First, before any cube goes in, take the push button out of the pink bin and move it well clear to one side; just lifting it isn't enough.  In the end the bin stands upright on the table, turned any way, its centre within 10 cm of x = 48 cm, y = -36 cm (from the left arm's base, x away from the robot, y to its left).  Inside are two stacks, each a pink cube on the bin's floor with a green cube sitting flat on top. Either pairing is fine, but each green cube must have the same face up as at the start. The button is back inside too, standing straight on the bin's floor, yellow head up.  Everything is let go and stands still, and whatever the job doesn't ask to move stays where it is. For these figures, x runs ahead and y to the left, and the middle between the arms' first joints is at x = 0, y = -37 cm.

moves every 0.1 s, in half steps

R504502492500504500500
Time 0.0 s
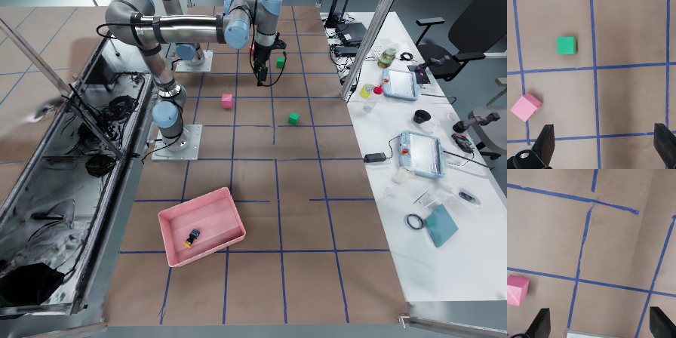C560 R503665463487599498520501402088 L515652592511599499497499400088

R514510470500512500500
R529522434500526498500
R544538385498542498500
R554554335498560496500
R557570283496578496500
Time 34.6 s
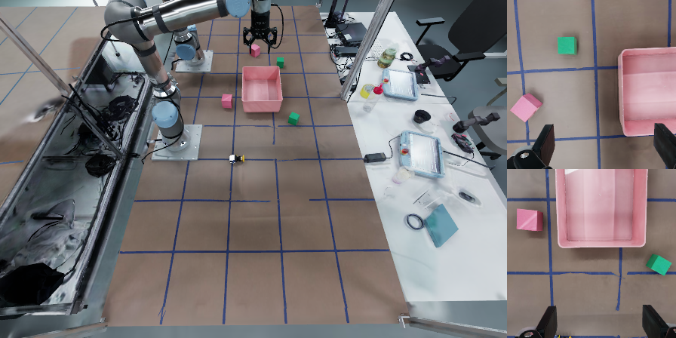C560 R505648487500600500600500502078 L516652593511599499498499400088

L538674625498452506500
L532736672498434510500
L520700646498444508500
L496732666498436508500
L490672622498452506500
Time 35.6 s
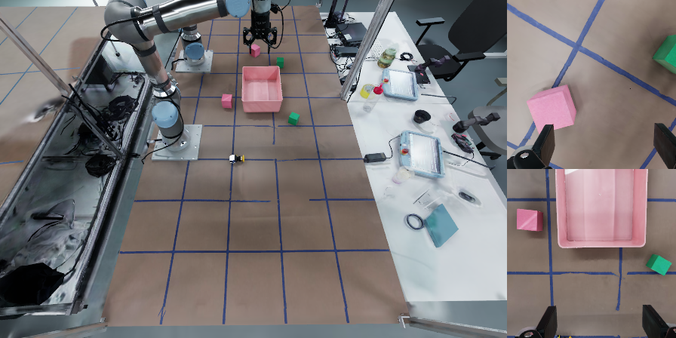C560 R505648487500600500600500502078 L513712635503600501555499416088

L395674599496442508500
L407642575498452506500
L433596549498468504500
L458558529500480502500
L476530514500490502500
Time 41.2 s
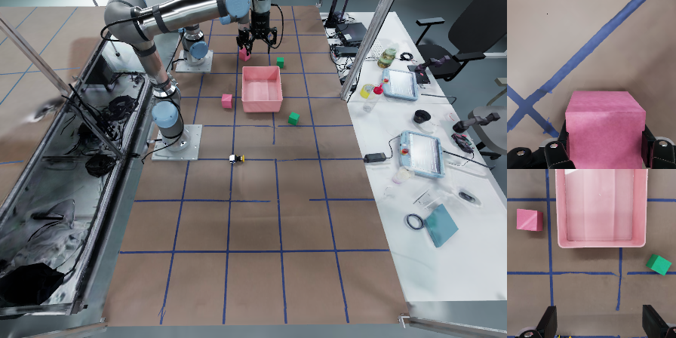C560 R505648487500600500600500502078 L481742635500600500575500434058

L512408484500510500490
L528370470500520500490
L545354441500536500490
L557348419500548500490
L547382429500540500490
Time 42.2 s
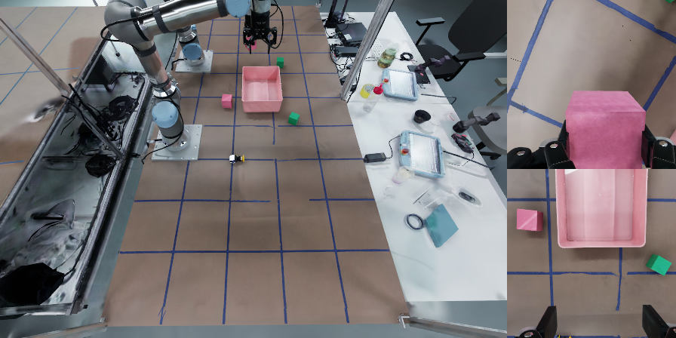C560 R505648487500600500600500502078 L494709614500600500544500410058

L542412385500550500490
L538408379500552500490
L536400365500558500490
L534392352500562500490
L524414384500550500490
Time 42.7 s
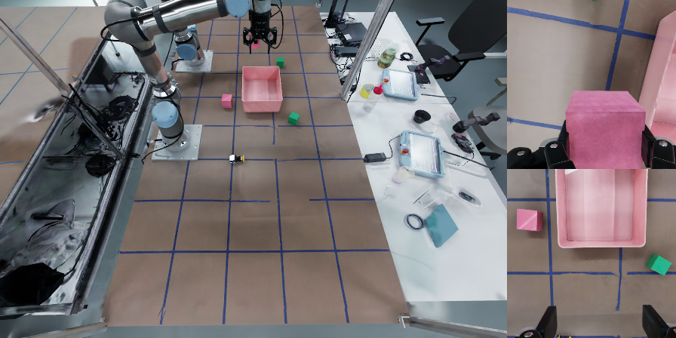C560 R505648487500600500600500502078 L500695595499600500517500402058

L518412378500540500490
L514408374500532498490
L511428400500522498490
L505446428500514498490
L503468458500508500490
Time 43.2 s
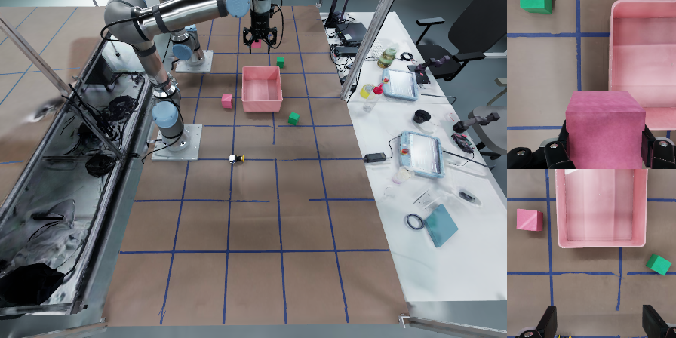C560 R505648487500600500600500502078 L503684579500600500502500400058

L502482478
L500490490
L500494494
L500496498
hold
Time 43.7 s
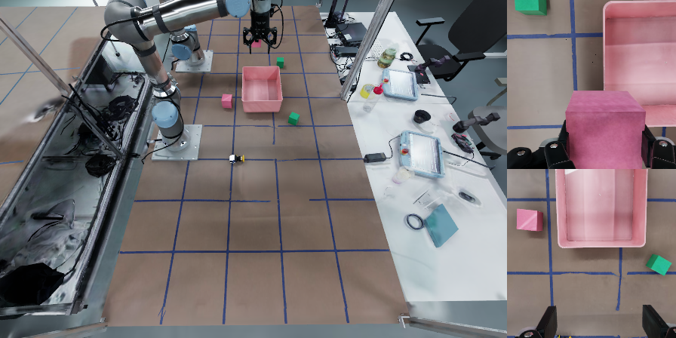C560 R505648487500600500600500502078 L503683577500600500500500400058

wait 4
L504516494
L514556472
L523614440
L525676404
L514728376
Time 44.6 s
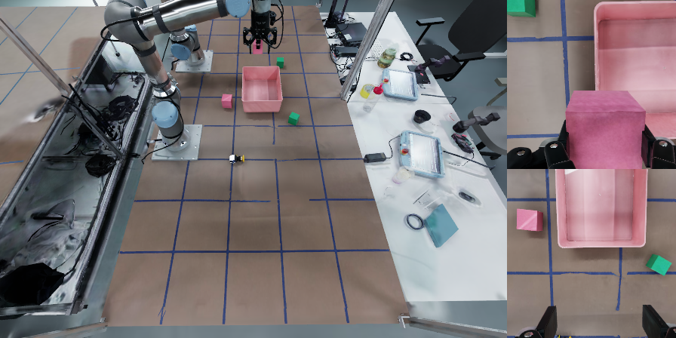C560 R505648487500600500600500502078 L505694571500600500500500400058

L507690396
L486708388
L468708390
L457702395
L455668413
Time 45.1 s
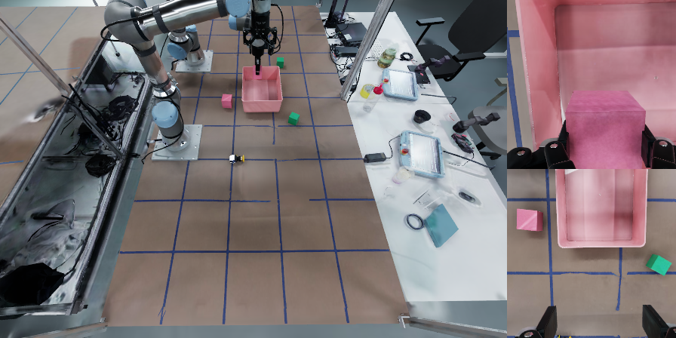C560 R505648487500600500600500502078 L504725555500600500500500400058

L465618440
L476570464
L486538482
L492518490
L496510496
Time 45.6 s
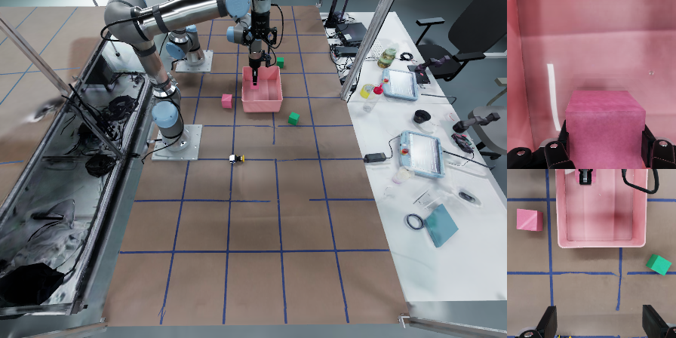C560 R505648487500600500600500502078 L500736549500600500500500400058

L496506496
L498502498
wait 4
L500512502
L500524500
L500532500
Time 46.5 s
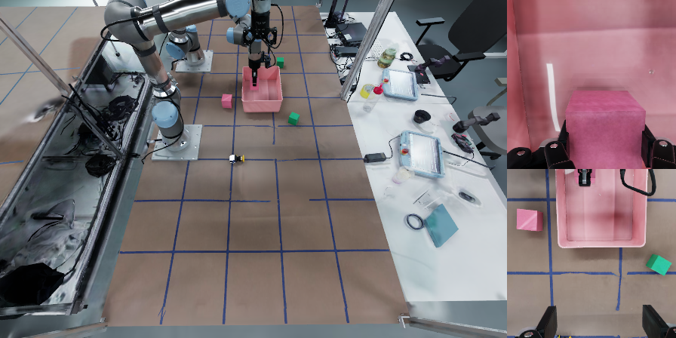C560 R505648487500600500600500502078 L500738549500600500500500400058

L500528500500500500519
L500520500500500500519
L500512500500500500519
L500506500500500500519
L500502500500500500519
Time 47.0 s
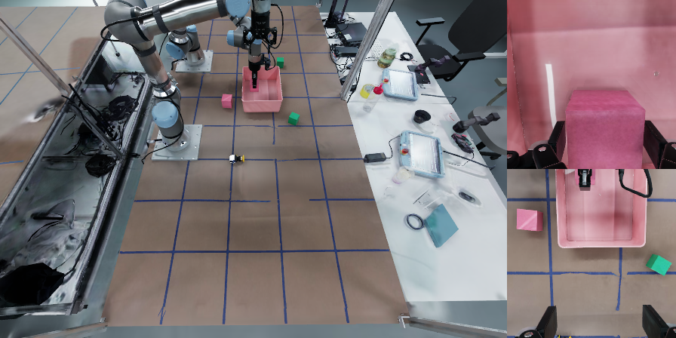C560 R505648487500600500600500502078 L500741549500600500500500400073

L500500500500500500505
hold
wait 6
L502464500
L502430500
L490388484500510498511
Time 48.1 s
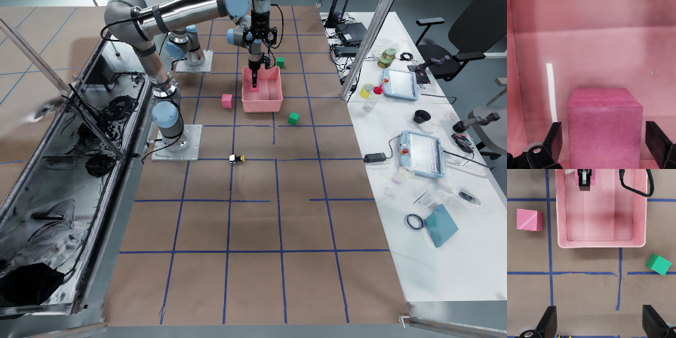C560 R505648487500600500600500502078 L500738549499600500500500400076

L478358470500520500511
L455348445500522500511
L435346427500520500511
L443384437500514500506
L457422455500510500500
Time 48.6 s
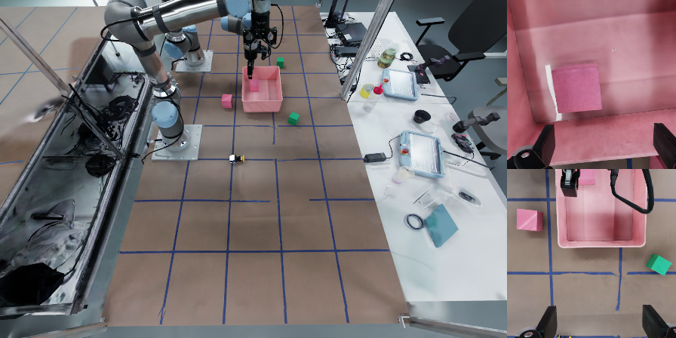C560 R505648487500600500600500502078 L494717541500600500491500400087

L476456474
L488478486
L496490494
L498496496
hold
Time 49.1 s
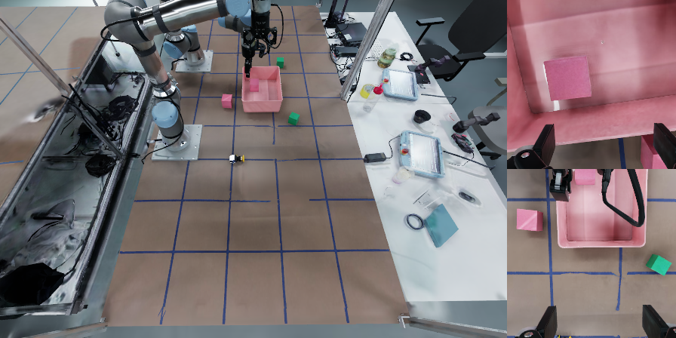C560 R505648487500600500600500502078 L491713539499600500489500401087

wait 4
L484514482
L439546439500498500500
L376586386
L316620351500496500500
L338602372
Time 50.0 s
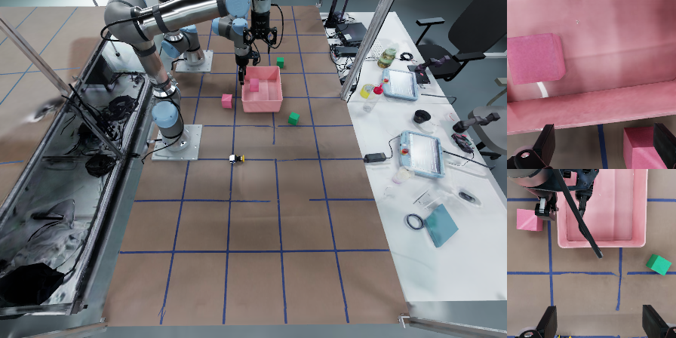C560 R505648487500600500600500502078 L480721527500600500490500401087

L320606380
L345586410
L385562438
L423542463
L458524481
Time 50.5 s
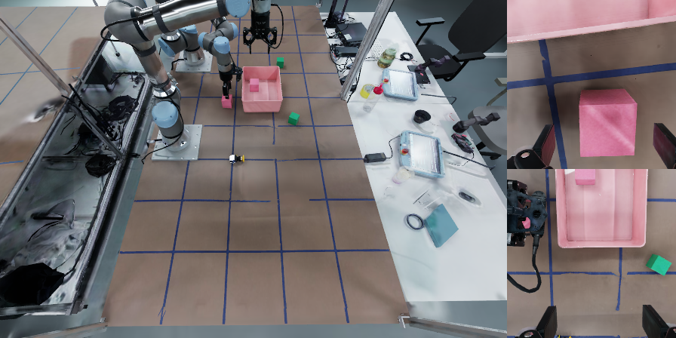C560 R505648487500600500600500502078 L460732514500600500491500400087

L478514492
L488508496
L494504500
L496502500
hold
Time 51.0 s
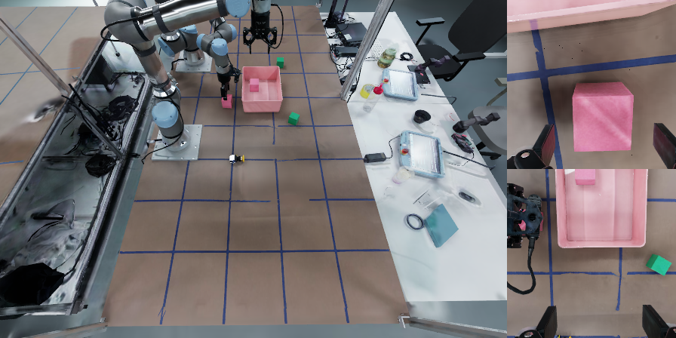C560 R505648487500600500600500502078 L457733513500600500491500400087

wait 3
L502512500
L500524500
L500536500
L500542500
L500546500
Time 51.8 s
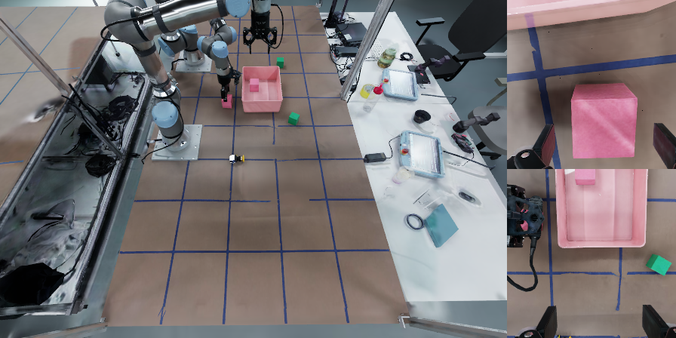C560 R505648487500600500600500502078 L457736513500600500491500400087

L500548500
L500540500
L500530498500500500460
L500518498500500500460
L500510498500500500460
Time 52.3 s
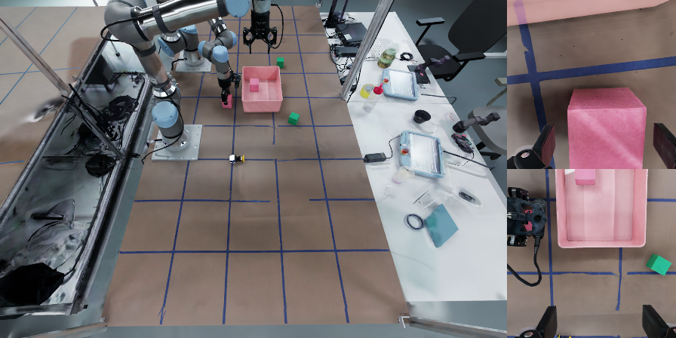C560 R505648487500600500600500502078 L457742513500600500491500400083

L500504498
L500502500500500500460
L500500500500500500460
L500500500500500500460
L500500500500500500460
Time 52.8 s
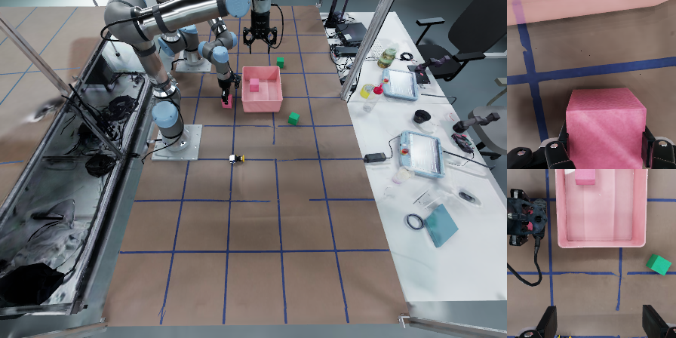C560 R505648487500600500600500502078 L457743513500600500491500400057

L500500500500500500460
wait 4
L500450500
L500402500
L520358504500490500490
L540332507498480498490
L538364507498480498490
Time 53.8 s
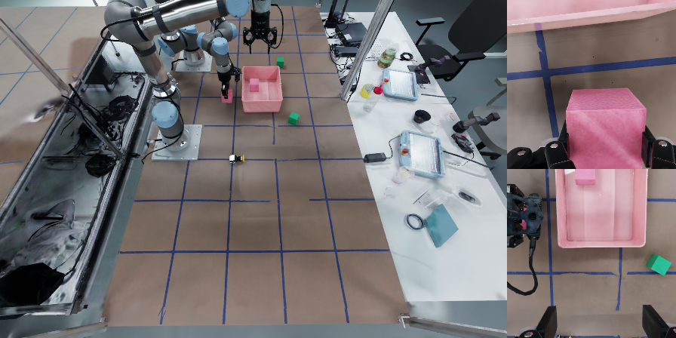C560 R505648487500600500600500502078 L459729513499600500494500400057

L564370517498482498490
L584374523500488500490
L610376534500492500490
L631374544
L607404537
